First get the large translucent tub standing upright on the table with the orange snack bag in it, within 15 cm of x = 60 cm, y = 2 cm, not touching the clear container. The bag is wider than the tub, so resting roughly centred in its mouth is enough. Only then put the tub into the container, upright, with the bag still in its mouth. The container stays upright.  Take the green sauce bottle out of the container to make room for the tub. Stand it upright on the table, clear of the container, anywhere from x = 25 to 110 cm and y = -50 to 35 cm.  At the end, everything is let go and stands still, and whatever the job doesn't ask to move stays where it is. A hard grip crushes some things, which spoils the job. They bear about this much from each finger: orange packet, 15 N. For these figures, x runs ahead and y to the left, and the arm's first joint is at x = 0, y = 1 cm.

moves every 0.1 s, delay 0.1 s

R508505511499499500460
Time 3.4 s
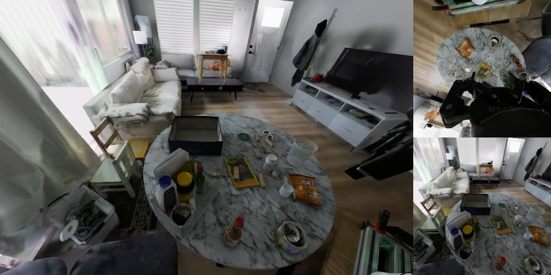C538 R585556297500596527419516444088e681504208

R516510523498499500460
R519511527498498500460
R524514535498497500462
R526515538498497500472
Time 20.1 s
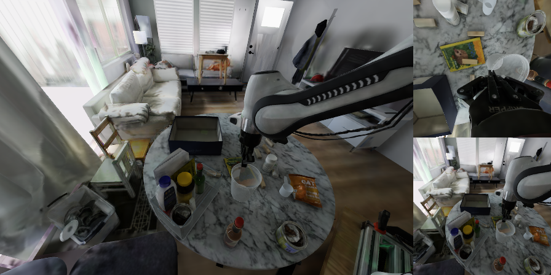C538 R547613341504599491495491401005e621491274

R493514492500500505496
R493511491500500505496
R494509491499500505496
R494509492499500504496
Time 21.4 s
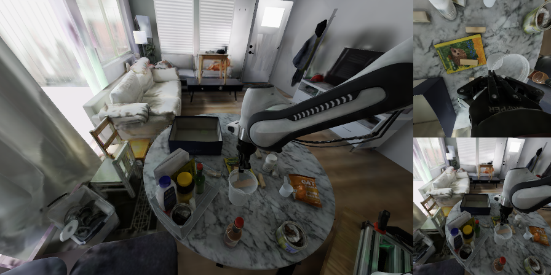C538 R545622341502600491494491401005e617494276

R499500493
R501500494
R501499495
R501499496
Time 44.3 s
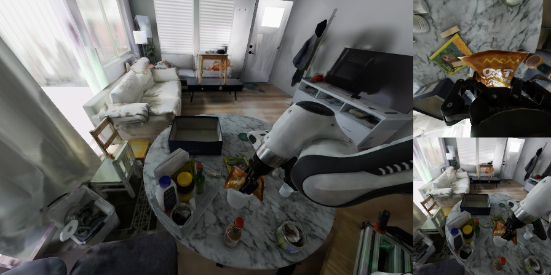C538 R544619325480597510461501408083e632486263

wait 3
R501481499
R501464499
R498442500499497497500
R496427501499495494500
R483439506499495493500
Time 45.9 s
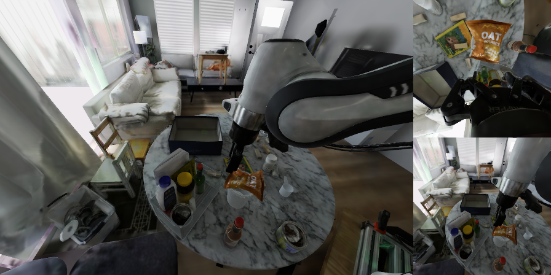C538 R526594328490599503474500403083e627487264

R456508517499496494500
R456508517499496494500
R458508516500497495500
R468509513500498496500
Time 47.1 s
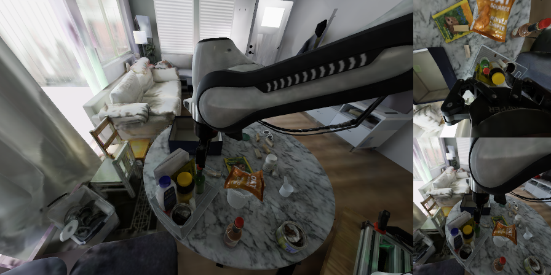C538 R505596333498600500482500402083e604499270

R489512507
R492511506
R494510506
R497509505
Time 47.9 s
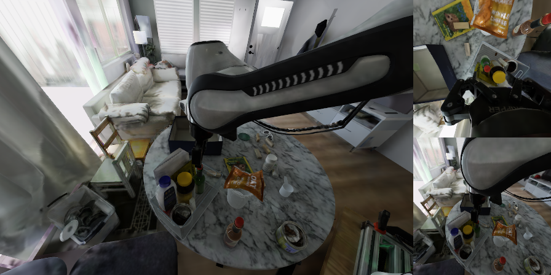C538 R502598334500600500483500402083e601501271

R499506503
R499503502
hold
hold
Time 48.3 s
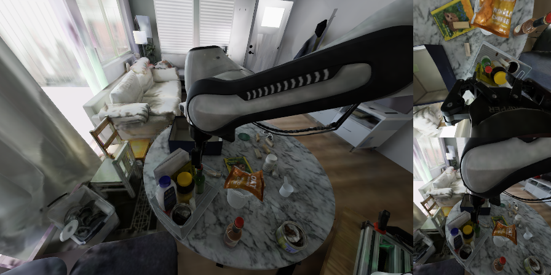C538 R502600335500600500482500402083e600502272

hold
hold
hold
hold
R501512500500500500466
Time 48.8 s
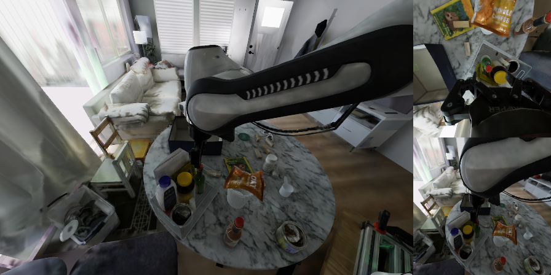C538 R501599335500600500482500402083e600503272

R500521501500500500466
R500529501500500500470
R499526501500500500480
R499524501500500501490
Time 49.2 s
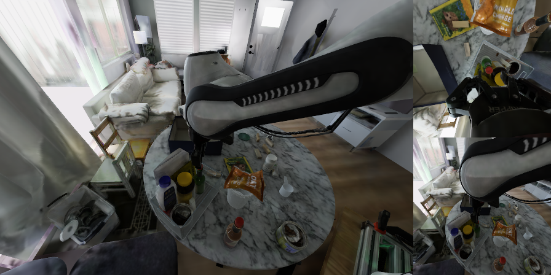C538 R502603335501600500482500402053e598504273

R499520500
R499518500
R500516499
R500515499
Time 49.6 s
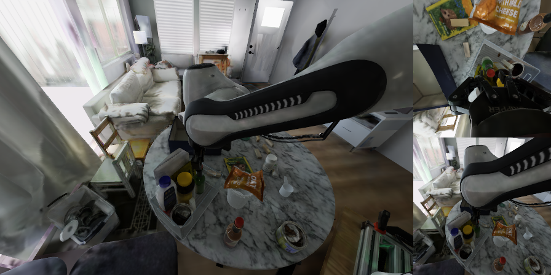C538 R501609336502600500482501402048e597505274

R500514499
R500513499
R500513498
R500511498
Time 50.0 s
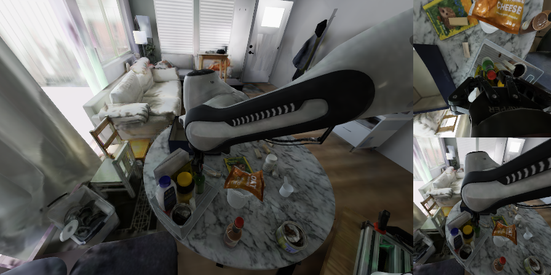C538 R501612336502600500482501402048e596506274

R500508498
R500506499
R500504499
R500504499
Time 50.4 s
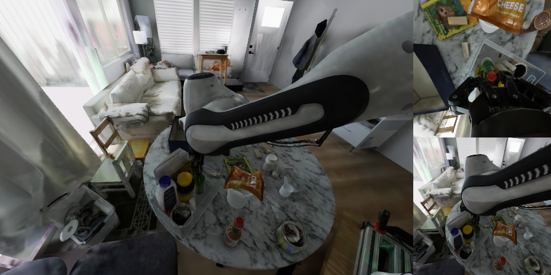C538 R501614336502600500482501402048e595507274

R501503499
R501502499
hold
hold
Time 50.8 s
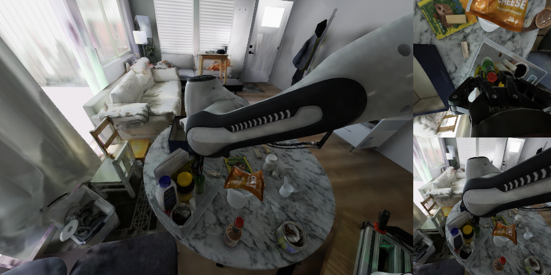C538 R501615335500600500481500402048e595507274

R501498499
R501498500
R501498500
R501498500
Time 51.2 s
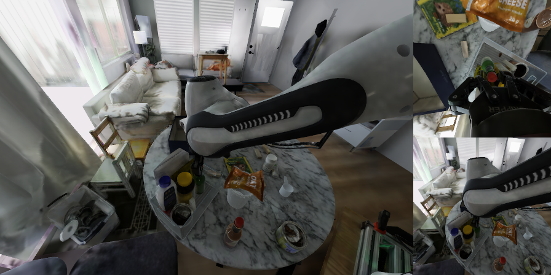C538 R501615335500600500482500402048e595507274

R501498499
R501498499
R501499499
hold
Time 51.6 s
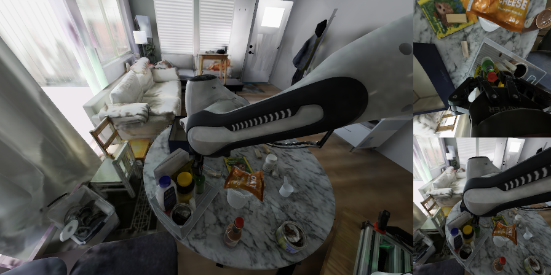C538 R501615336500600500482500402048e596506274

hold
hold
R501500499500500500460
R500500500500500500460
R500500500500500500460
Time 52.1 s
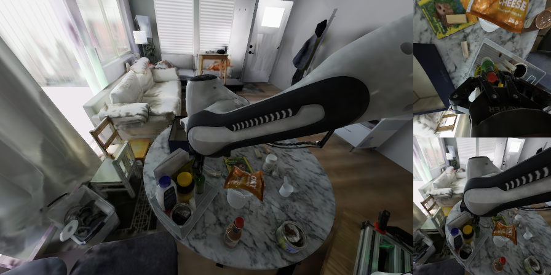C538 R501614335500600500482500402039e596506274

R500500500500500500467
R500500500500500500473
R500500500500500500473
R500500500500500500474
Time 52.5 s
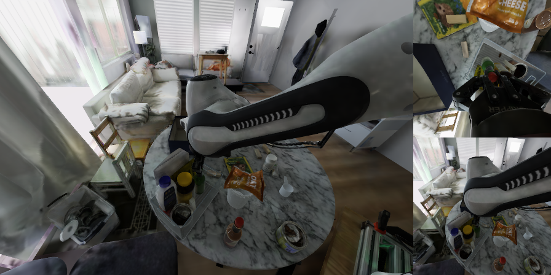C538 R501614335500600500482500402027e596506274

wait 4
R500482500
R500464500
R500440500
R500421500
R500410502
R500407503
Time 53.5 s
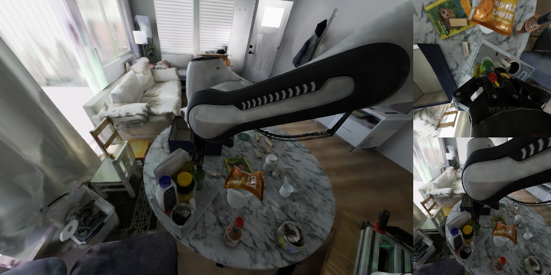C538 R501601335499600498482498402027e600503273

R502410503
R504414504503500497490
R520425502503502497490
R535434500503504497490
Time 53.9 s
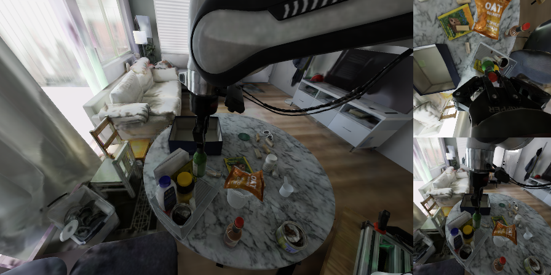C538 R502575333497600497483496401027e606498271

R547456497503505496490
R553472495503507497490
R556487491503507497490
R545495491503506497490
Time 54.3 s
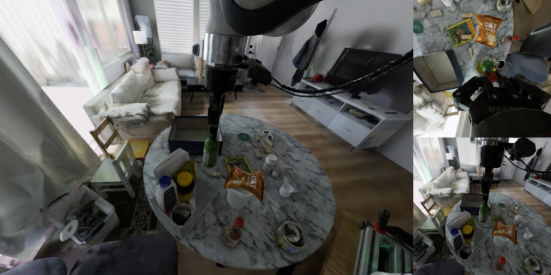C538 R513562333498600497481497402027e614493268

R544497491503506498490
R543497492504507499490
R546497492504507500490
R538496495504506500490
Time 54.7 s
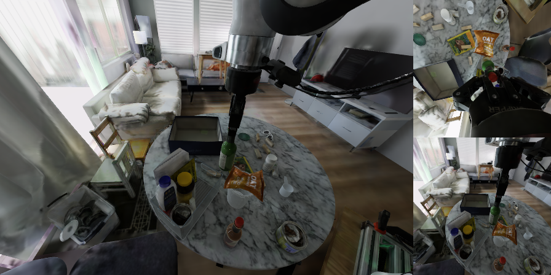C538 R526562330500600496478497403027e625488265

R540495494504506500490
R542494494504507500490
R546494494505507500490
R538494496505507501490
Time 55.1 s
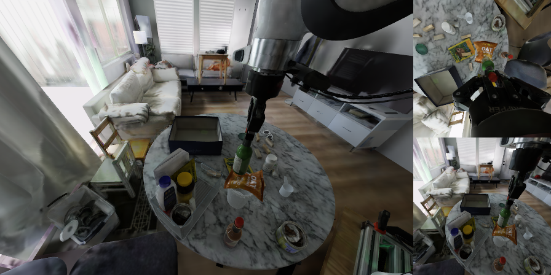C538 R538562327501600496475496403027e636485262

R539493496505507501490
R541493497505507501490e541498479
R546493497505507501490e542499477
R538493500505507501490
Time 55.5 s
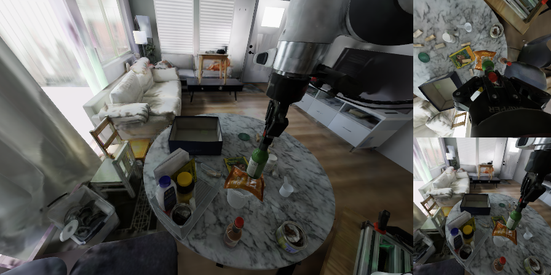C538 R550563324501600496471496404027e648484258

R539493500505507501490
R541494499505507501490
R545495499505508500490
R537494501506507500490
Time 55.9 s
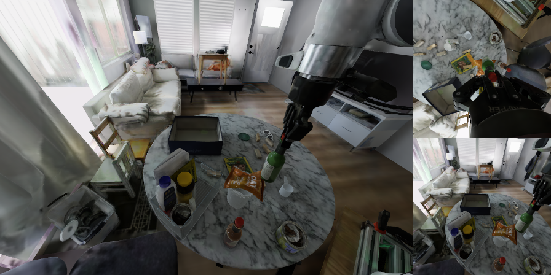C538 R560563322500600495469495405027e656484253

R535503501506507500490
R533512501506507500490
R534520502505507500490
R526516504505506500490
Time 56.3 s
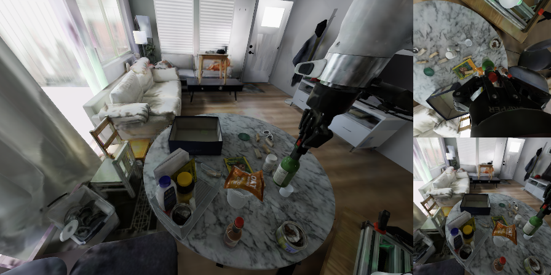C538 R573567319500600496465496406027e666486248

R518521507505505500490
R510526509505504501490
R506533511505504501490
R505526512505504500490
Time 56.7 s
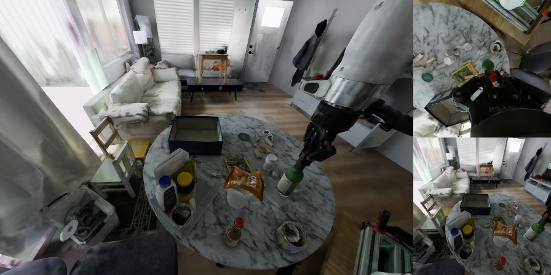C538 R578577317500600496464496407027e670487246

R504528513505504500490
R501530515505504499490
R500535516505504499490
R499528517505504499490
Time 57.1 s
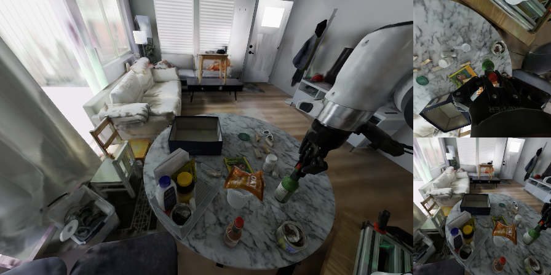C538 R579588316499600496464496407027e670487246

R499530517504504498490
R498531518504504499490
R498532519504504499490
R498530518504503499490
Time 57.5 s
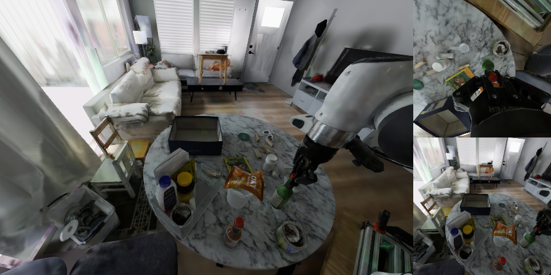C538 R580600315499600496463496407027e666486249

R498525518504503498490
R497518518504502498490
R496513518504502499490
R496509518504502499490
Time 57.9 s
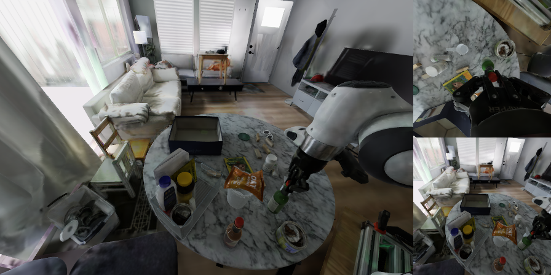C538 R580609315499600497462497407027e661485252

R496506518504502499490
R496504517504502499490
R496504517504502500490
R496504516504502500490
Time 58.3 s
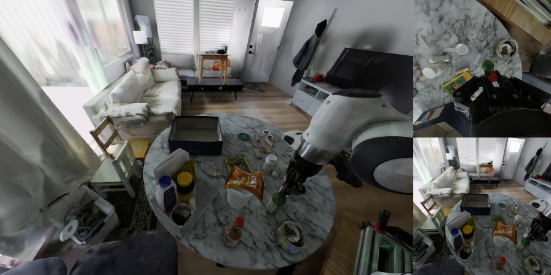C538 R580613316500600497462497408027e658484253

R496504516503502500490
R496501516503501499490
R495498516503501499490
R496498515503501499490
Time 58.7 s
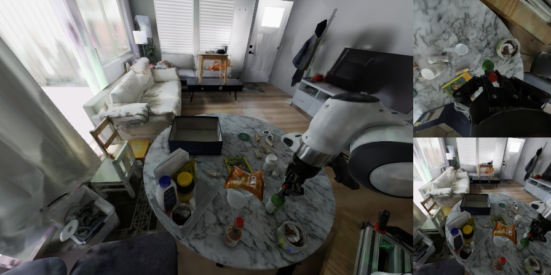C538 R580615316499600498462497408027e657484254

R496498515503501499490
R496498515503501499490
R496498515503501499490
R496498514502501499490
R496497512
R496497509
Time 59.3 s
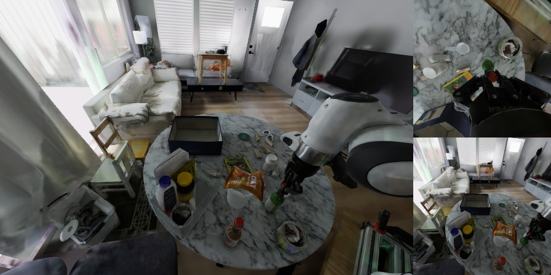C538 R580615318499600499462498408027e656484254

R497497508
R497497506
R498497504
R498497502
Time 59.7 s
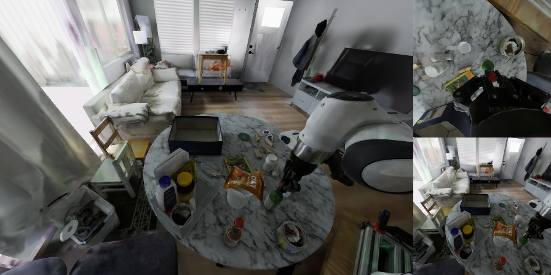C538 R579615320500600499462499408027e655484255

R499498500
R500498499
R501498499
R502499499
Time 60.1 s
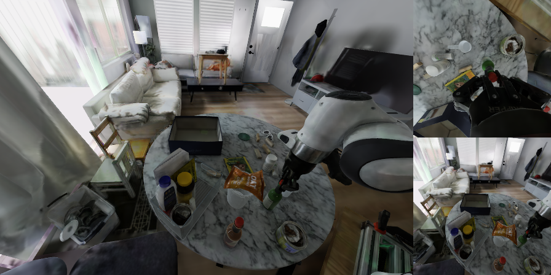C538 R579615320500600500461500408027e654484256

R502499498
R502499498500500500516
R501499498500500500516
R501499498500500500516
R501499498500500500507
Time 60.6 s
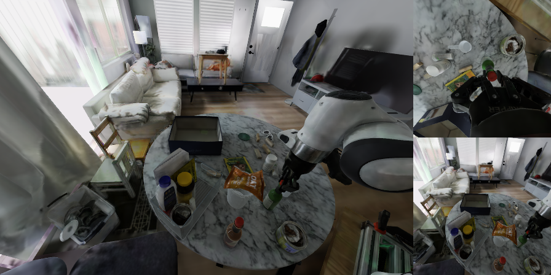C538 R579615320500600500461500408039e654484256

R502500497
R502501497
R502502498
R501502498
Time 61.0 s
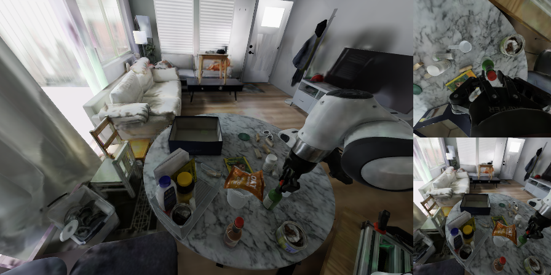C538 R579614320500600500461500408042e655484255

R501502498
R501502498
R501502498
R500484499
R500466500
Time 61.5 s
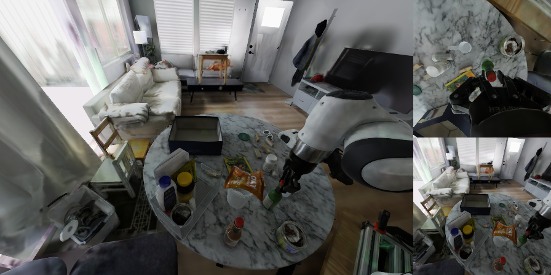C538 R579615320500600500461500408042e655484255

R489451508
R478442517499500502500
R468456526498500502500
R461475529496500502500
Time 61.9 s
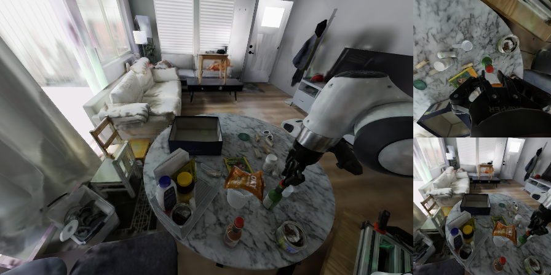C538 R578605321500600500461500408042e660484253

R455494530494499501500
R463505525494498500500
R461510529494497499500
R461511530495497499500
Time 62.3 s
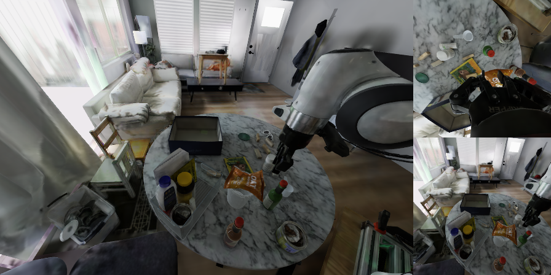C538 R568597327497600498459497409042e653484256

R460509530495497500500
R462508529495497500500
R471507522496497500500
R476510518496497500500
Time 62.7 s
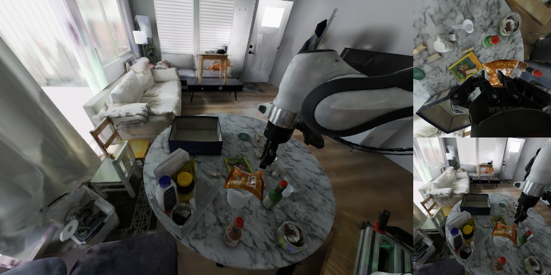C538 R559598334497600496460495409042e642484262

R480513514496497501500
R482514512497497501500
R484514511497497501500
R484513510497497501500
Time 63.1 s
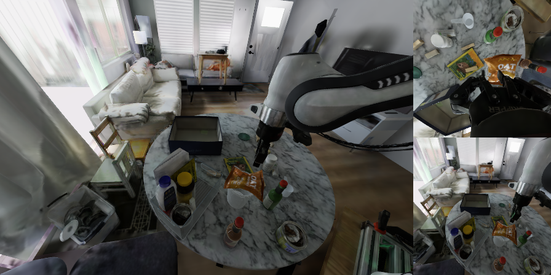C538 R555601336498600494460493408042e636485264

R484513510498498502500
R485513510498498502500
R485513511498498502500
R485511511499497502500
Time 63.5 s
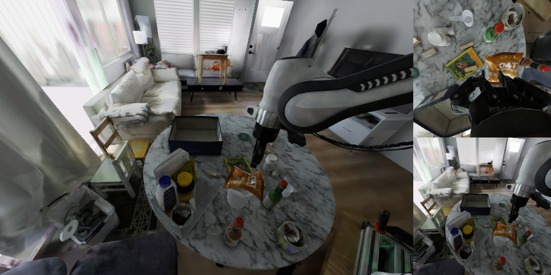C538 R553603337498600492460492409042e632486266

R487509510499497502500
R488508509499498502500
R489507508499498502500
R490506508499498502500
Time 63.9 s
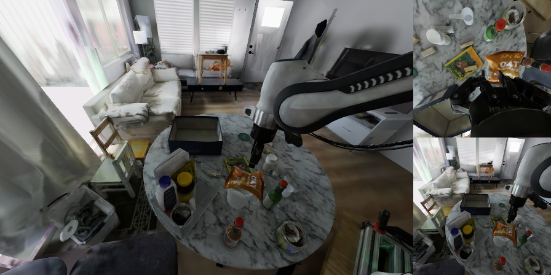C538 R552604338498600492461492408042e630487267

R490506507499498502500
R492505507
R494505506
R496503504
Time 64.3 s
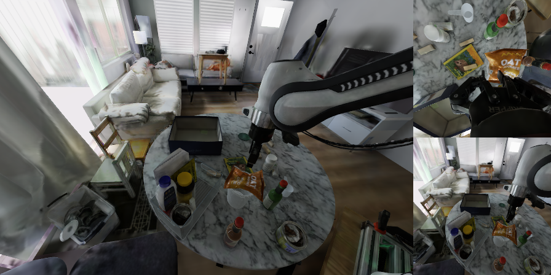C538 R551605339497600491462490408042e628487268

R498501501
hold
R501498499
R502498499
